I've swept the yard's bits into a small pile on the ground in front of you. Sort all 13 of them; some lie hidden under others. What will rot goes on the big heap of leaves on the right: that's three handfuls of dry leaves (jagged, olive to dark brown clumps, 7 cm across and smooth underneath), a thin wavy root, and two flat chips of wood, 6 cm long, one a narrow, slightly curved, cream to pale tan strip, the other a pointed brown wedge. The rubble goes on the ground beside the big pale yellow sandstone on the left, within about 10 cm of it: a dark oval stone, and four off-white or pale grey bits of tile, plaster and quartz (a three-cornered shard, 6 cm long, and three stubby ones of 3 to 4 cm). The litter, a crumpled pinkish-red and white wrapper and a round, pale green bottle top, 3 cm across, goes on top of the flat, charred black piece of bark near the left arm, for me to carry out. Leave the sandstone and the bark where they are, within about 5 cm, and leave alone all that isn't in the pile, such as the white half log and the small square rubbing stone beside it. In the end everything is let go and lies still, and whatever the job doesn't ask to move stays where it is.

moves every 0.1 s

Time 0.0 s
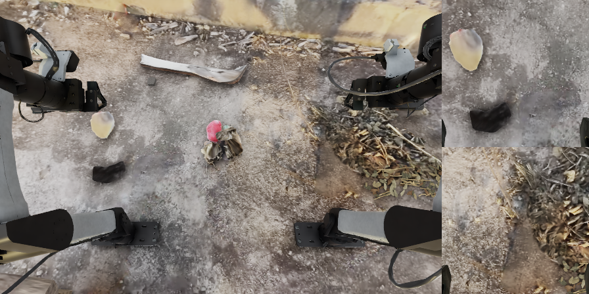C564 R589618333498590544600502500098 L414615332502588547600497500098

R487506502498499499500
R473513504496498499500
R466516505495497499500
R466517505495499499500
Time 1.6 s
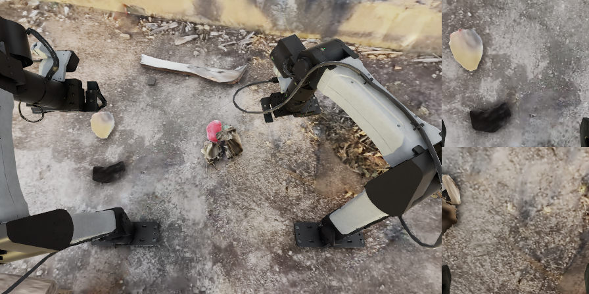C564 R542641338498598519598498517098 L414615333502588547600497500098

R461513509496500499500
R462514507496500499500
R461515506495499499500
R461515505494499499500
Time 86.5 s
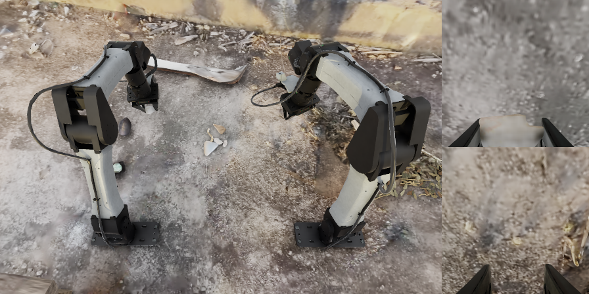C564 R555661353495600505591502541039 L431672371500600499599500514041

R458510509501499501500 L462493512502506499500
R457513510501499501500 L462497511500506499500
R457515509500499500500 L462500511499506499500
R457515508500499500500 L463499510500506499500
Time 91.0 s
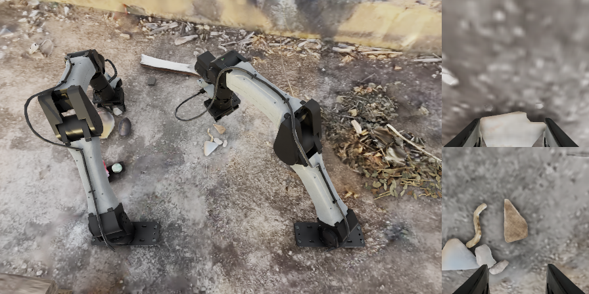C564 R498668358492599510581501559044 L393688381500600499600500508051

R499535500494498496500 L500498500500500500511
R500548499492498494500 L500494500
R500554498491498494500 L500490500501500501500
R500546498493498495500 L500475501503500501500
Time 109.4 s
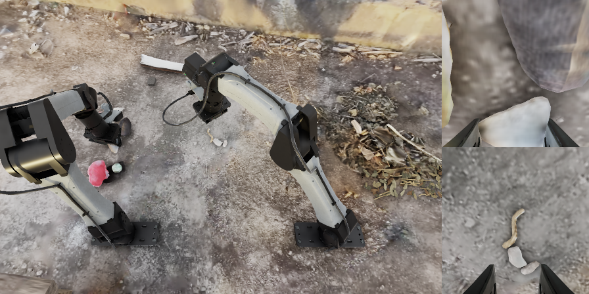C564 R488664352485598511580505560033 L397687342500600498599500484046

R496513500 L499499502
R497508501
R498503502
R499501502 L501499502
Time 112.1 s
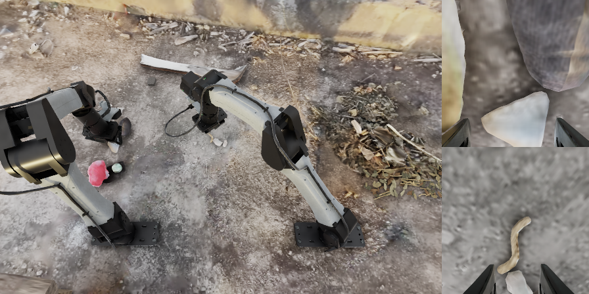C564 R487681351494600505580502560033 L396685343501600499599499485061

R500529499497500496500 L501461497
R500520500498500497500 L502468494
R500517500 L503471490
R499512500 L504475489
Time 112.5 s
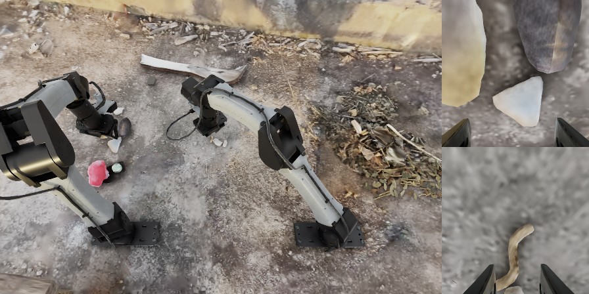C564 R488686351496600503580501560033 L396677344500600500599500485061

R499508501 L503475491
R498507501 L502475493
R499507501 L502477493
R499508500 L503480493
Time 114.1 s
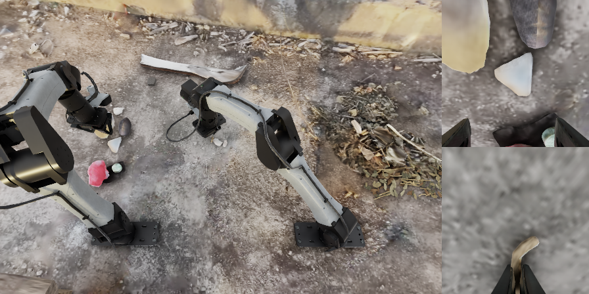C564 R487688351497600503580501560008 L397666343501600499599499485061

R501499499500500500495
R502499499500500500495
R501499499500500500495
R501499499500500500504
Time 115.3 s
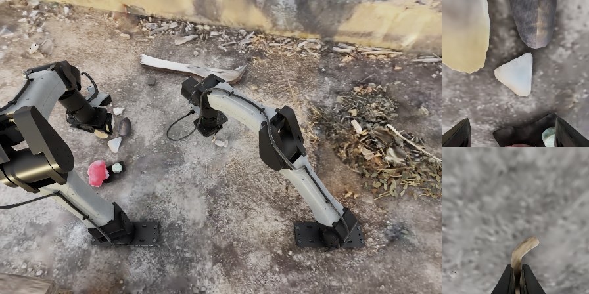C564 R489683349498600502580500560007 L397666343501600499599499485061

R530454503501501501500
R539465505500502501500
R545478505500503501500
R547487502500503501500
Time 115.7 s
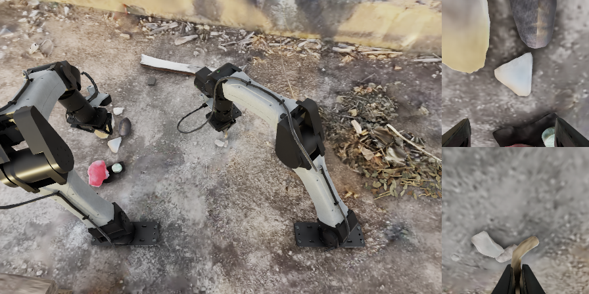C564 R503675348501600499582500557007 L397666343501600499599499485061

R541487506502503503500 L502501500500499500500
R536485509505502505500 L504500500500498500500
R534484511505502505500 L505500499
R536485510505502505500 L514499499500495500500
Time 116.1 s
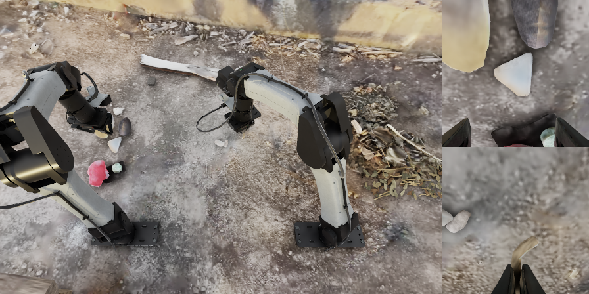C564 R517674347501600498585500553007 L397666342501600499599499487061

R537485510505502505500 L522498500500493501500
R538487508504502504500 L527496500500491501500
R539487508504502504500 L528494501501489501500
R539487509505501504500 L527494499501488501500
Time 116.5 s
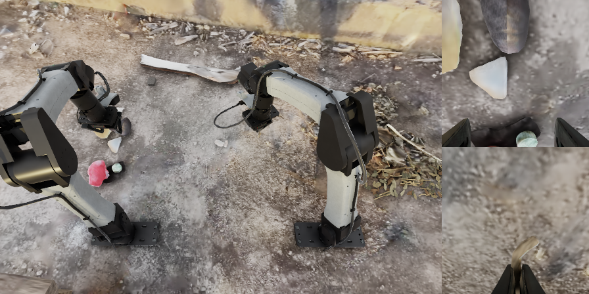C564 R532673347501600498588500548007 L406666343501600499600499493061

R539488507504501504500 L526495498500487501500
R539488507504501503500 L527495498500487501495
R539488507504501503500 L527495498500486501495
R538489506504501503500 L527496496500487501500
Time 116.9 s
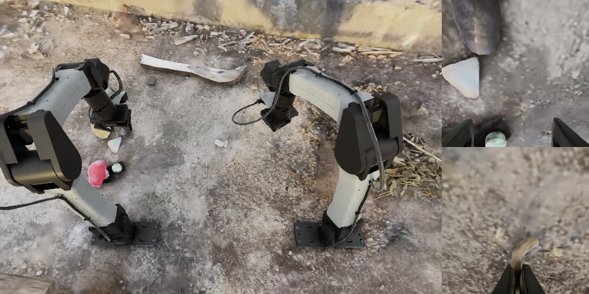C564 R546672347501600498590500544007 L415665344500600499600500504057

R540489506504501503500 L527496496500487500500
R541489506504501503500 L527496496500486500500
R540489506503501503500 L526496497500486500500
R540489505503501502500 L528496496499486500495
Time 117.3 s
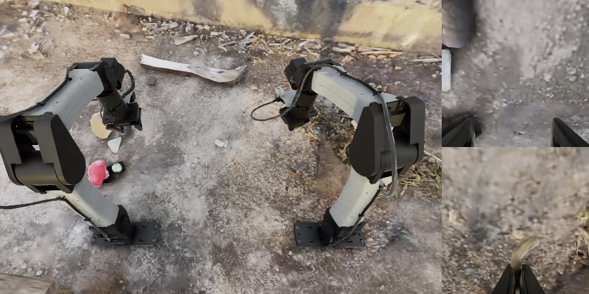C564 R560671347500600499592500539007 L424665344500600500599500514056

R540490504503500502500 L528496496499486501495
R540490502503500502500 L528496496499487501500
R542490502503500502500 L527496497500487501500
R543489502503500502500 L526496498500486500500
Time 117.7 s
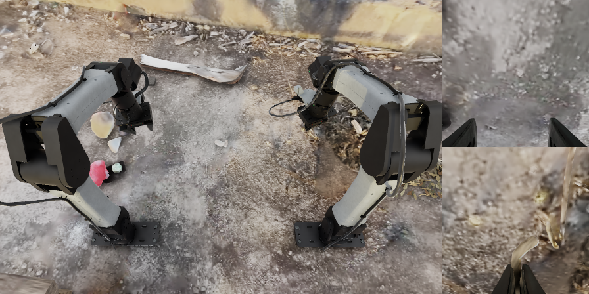C564 R574670347500600499594500535007 L434665343500600499597500525053

R541490502502500502500 L525496499500486500500
R541490501502500501500 L527496500500486501494
R541490500502500501500 L528496502500486501494
R541490501502500501500 L528497502500487501500
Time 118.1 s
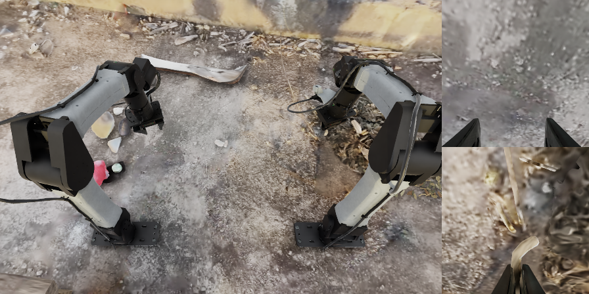C564 R588670346500600498595501531007 L443664343500600501594499535047

R543489502502500501500 L527500502499486501500
R544488504502500501500 L526502500498486501500
R544489505502500501500 L526502501498487501500
R545492504501500501500 L527502501498487501494
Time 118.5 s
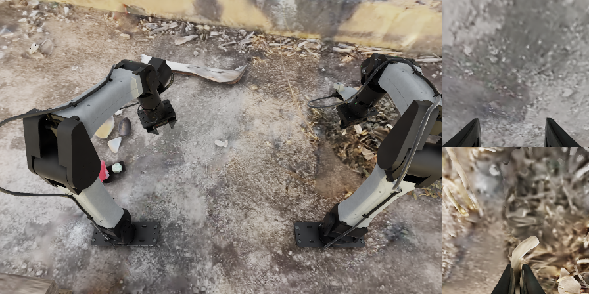C564 R603667345500600500596500526007 L452664343501600501589499545046

R544497502500500501500 L528502501498487501494
R543497502500500501500 L527502500498487501500
R544497502500501501500 L527502500498487502500
R546496503500501500500 L527502499498486502500
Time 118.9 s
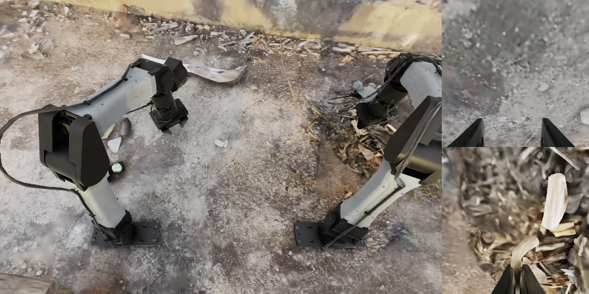C564 R617666345500600500598500522007 L461664343501600501584498554042

R545496502500501500500 L526503500498486502500
R546497501499501501500 L526503499498486502500
R546497500499501501500 L526503499498487502500
R545497500 L526503499498487502500
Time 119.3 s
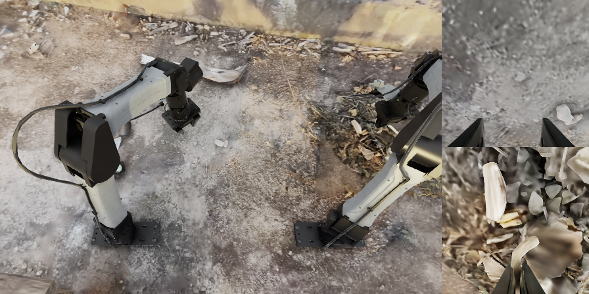C564 R631665345501600500598500518008 L471664344502600502577498564042

R545499498499501501500 L526504498498487502500
R544499498499501501500 L526504498497487502500
R544500497499501501500 L525504498497487503500
R539511497 L525504498497487503500
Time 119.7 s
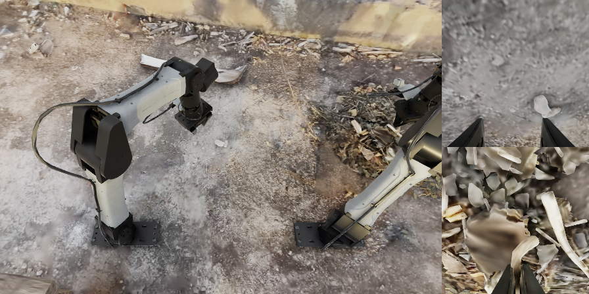C564 R646665345501600500599499514008 L480665344502600502570497572042

R532519496 L523504497497488503500
R524524497498498502500 L520504496497489503500
R521521501 L515505497497490503500
R518516504 L513505497497491503500
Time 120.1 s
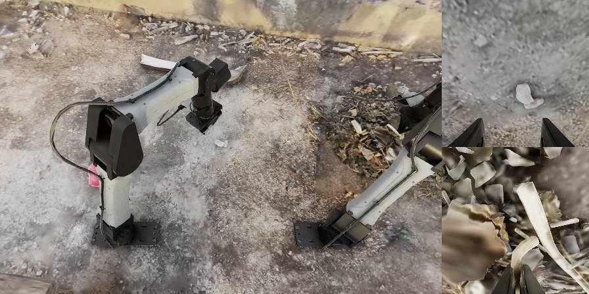C564 R651672343499600496599502514008 L487665345502600502563497578042

R515512505503498499500 L512505497497492503500
R512511504503499499500 L512505496497493503500
R509512503 L510505496497495503500
R506512501 L506505496497496504500
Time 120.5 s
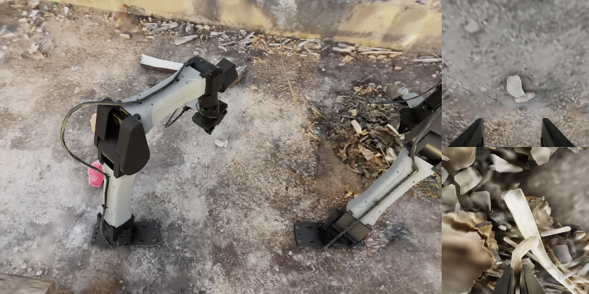C564 R653674344500600498599500514008 L492665345502600502558497582042

R506511501 L505505496498496504500
R506511501 L505505496498496504500
R506511501 L506505496498497504500
R506512500 L506505497498497504500
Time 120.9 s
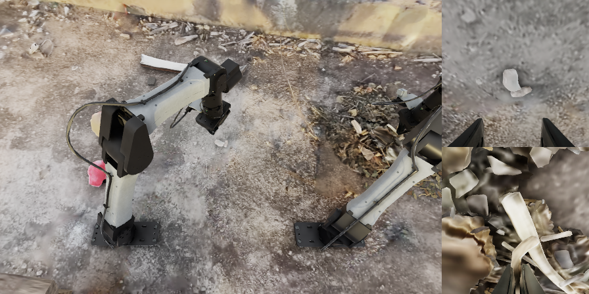C564 R653676344501600498599499514008 L494665344503600502555497584042

R505510500 L502506498498498504500
R505509500 L499506498498499504500
R505507500 L498506497498499504500
R505507500 L498506498498500504500
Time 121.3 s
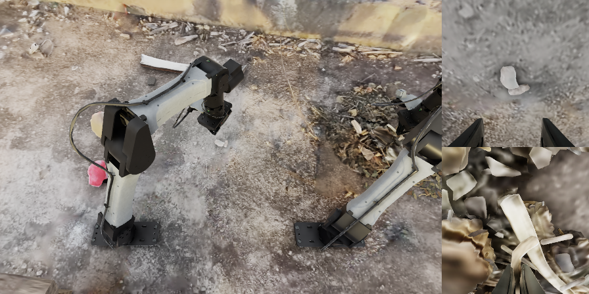C564 R654676344501600498599499514008 L495665344502600502554497584042

R505507499 L498506498498500504500
R505507499 L498506498498500504500
R504506499 L498505498498500503500
R503504501 L497502498
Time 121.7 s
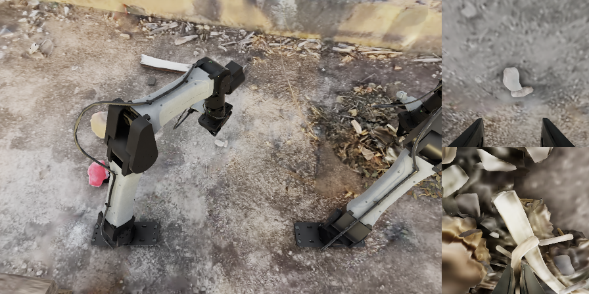C564 R655678343500600497599500514008 L495666344500600499554500584042

R501501502 L498500500
R500498504 L498499501
R500496504
R500496503
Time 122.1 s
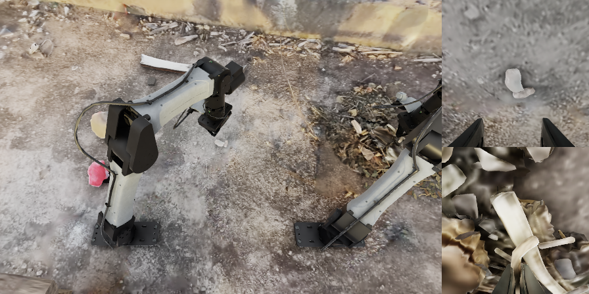C564 R655679343499600498599501515008 L494666344500600499554501584042

R500497502
R500498501
R500498501
R500498501
hold
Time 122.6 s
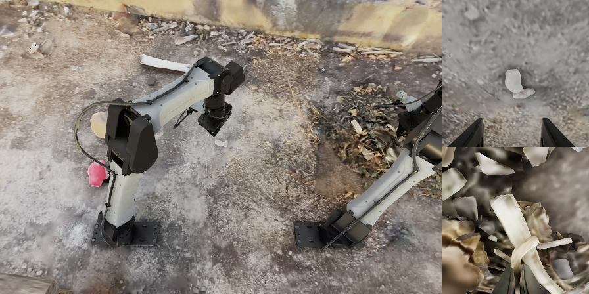C564 R655678344500600499599501515008 L494666344499600499554501584042

hold
hold
R500499500500500500516 L502511499500498500500
R500499500500500500516 L503521498500496500500
R500496500500500500510 L504535497501494500500
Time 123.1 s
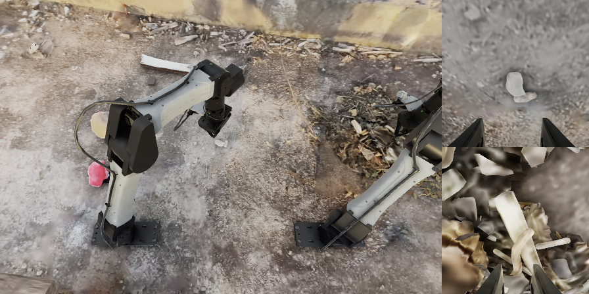C564 R655678344500600499599500515022 L494670343498600498552502586042

R499493500 L506543498501493499500
R499492499 L508540500503494498500
R498480498 L510534504504496497500
R497471497500500500500 L509529505503497497500
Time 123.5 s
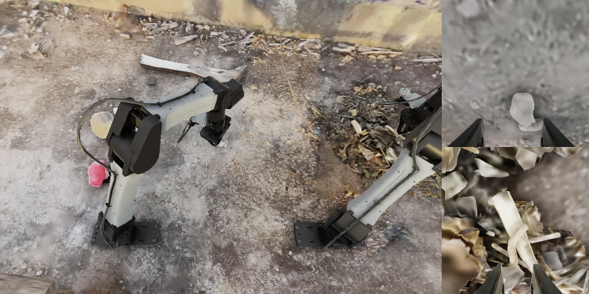C564 R656674345501600500599499515022 L494681342498600498547503588042

R497466497 L507526505503498498500
R495477495 L505519503
R494479494 L504513501
R494482493498500502500 L504508501
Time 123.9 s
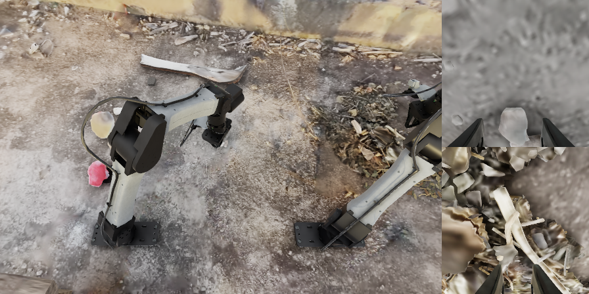C564 R656665346503600502599497515022 L495686343499600500546500589042

R495482494 L503507499
R495486495 L501507498
R495491495498500502500 L501507497
R495494495497500502500 L500508497
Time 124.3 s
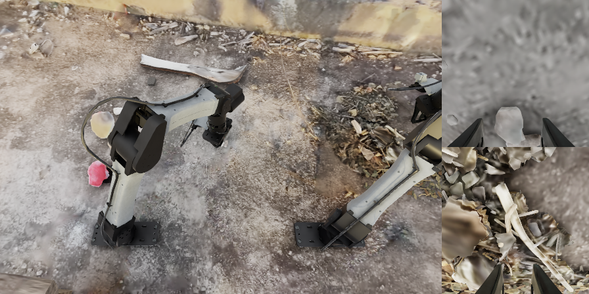C564 R656659345504600503599496515022 L496686343500600501546499589042

R495497495497500503500 L500508497
R496497496497500502500 L500507497
R497498496497500502500 L501504499
R497501496497500502500
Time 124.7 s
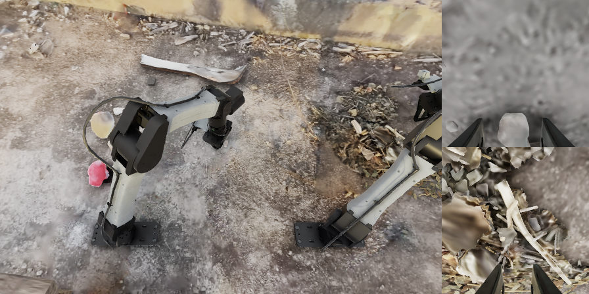C564 R656656345504600503599496515022 L496688342499600500546500589042

R498503496497500502500 L500500500500500500494
R498505496497500502500 L500500500500500500494
R498506497498500502500 L500500500500500500488
R499506498 L500500500500500500488
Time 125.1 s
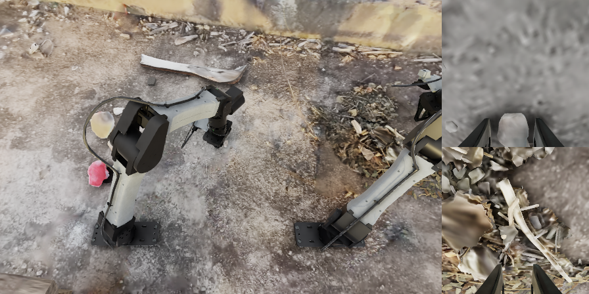C564 R656655345503600503599496515022 L496688342499600500546500589030

R499506498 L500500500500500500488
R498506498 L500500500500500500488
R498505499 L500500500500500500488
R499504499 L500500500500500500489
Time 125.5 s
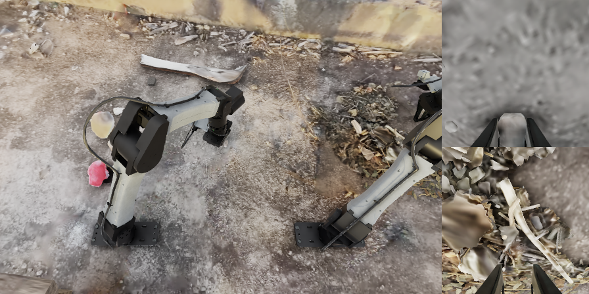C564 R656656345503600502599497515022 L496688342499600500546500589021

R499503499 L500500500500500500494
R499503499 L500500500500500500494
R499502499 L500500500500500500494
L500500500500500500504
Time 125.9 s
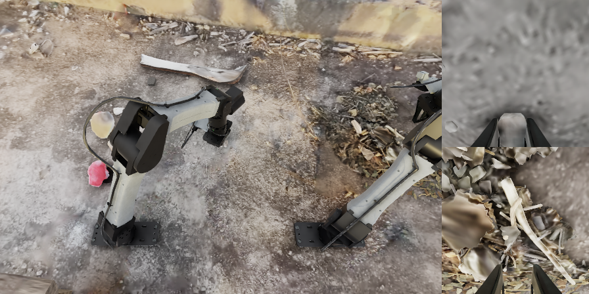C564 R655657344502600501599498515022 L496688342499600500546500589021

hold
hold
R500498501
hold
R500498500
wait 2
R500498501
R501498501
R501498500
R501498500
R501498501 L498481500
R501498501 L496462500
R500498501 L479451500
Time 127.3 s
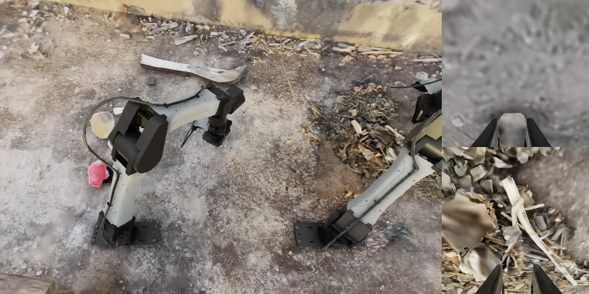C564 R655657344501600500599499515022 L495685342498600499546501589021

R501498501 L463446501
R501498501 L450455499
R501498500 L444468499
R500498501 L447481498
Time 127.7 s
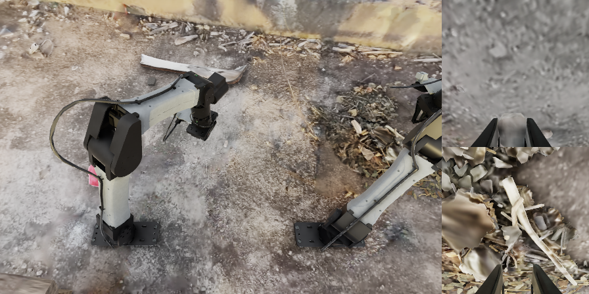C564 R655657344501600500599499515022 L482675342498600499544501590021

L452488498
R500498500 L455488501502503498500
R501498500 L457486504503503497500
L457485505504503496500
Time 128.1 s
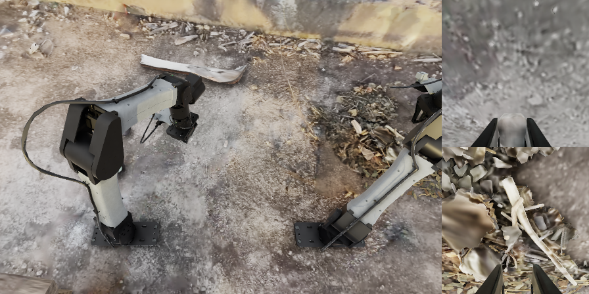C564 R655657344501600500599499515022 L466676341497600496543505590021

L458485505505504497500
L458487503504504497500
L458487503504504497500
L457487503504504497500
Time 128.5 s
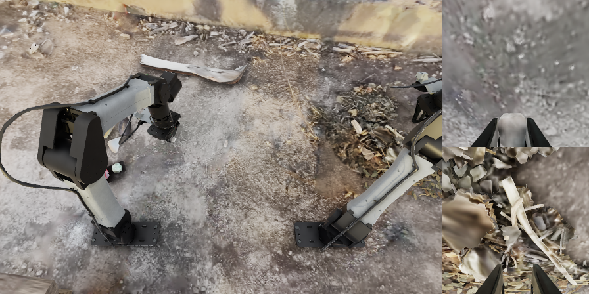C564 R655657344501600501599499515022 L452675340498600496542505591021

L458488503504504497500
L458488503505504498500
L458488503505504498500
L458488502504504498500
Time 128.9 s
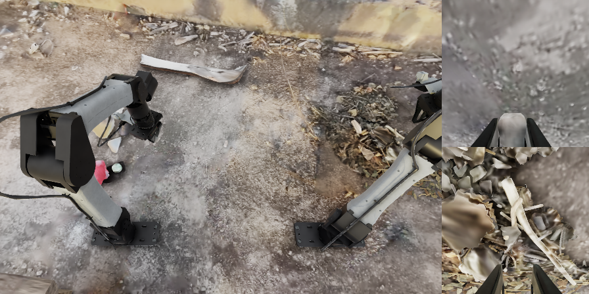C564 R655657344501600501599498515022 L437674340499600496541504591021

L456488502504504498500
L456489502504505498500
L457489500504505499500
L457489500504505499500
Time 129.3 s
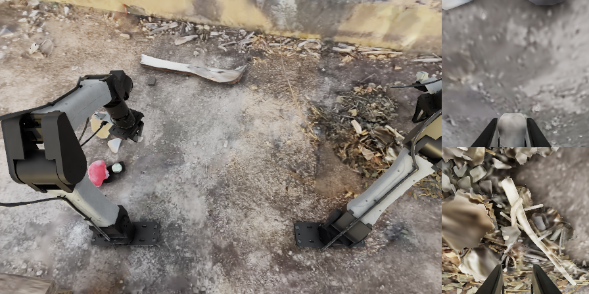C564 R655657344501600501599498515022 L423674341500600496541504591021

L457489500504505499500
L457489500504505499500
L456489501504505499500
L456488503504505500500
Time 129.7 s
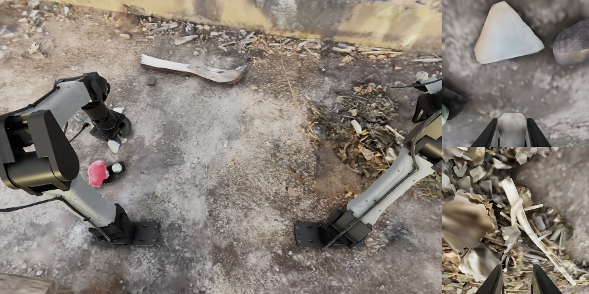C564 R655657344501600501599498515022 L408674339500600496540503591021

L456488504504505500500
L456490505504505500500
L455493503502505500500
L456493502502504500500
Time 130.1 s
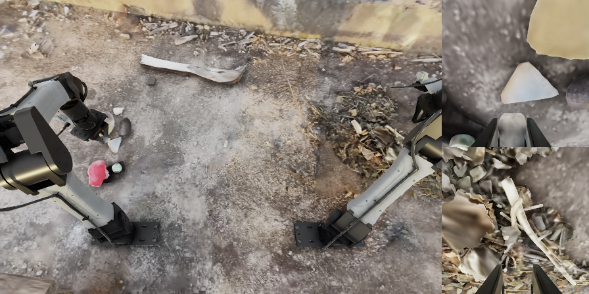C564 R655657344501600501599498515022 L394673340500600498540502591021

L458502503502504500500
L463510502502504500500
L468516503502504500500
L476510506504504501500
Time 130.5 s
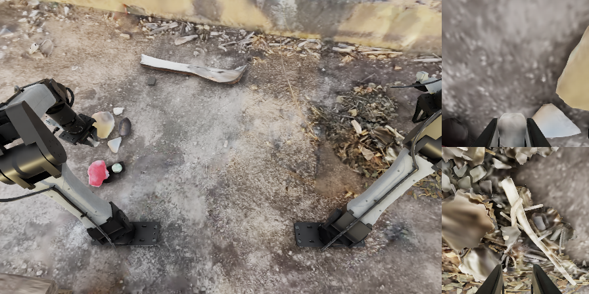C564 R655657344501600501599498515022 L384678338502600495541503591021

L484510508505504502500
L489510509505504502500
L492513506504503501500
L493515503503502500500
